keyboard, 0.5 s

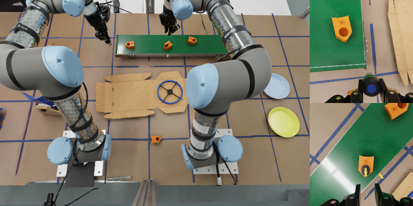R 84 764 677, 0 100 0, 68 0 -73, 24. L -270 804 653, 27 93 -23, -3 -23 -97, 27. Camera 987, 1 95 31, 100 -1 0

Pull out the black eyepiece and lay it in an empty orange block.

L> d26 f6 w11 i6 q1 l1 x27
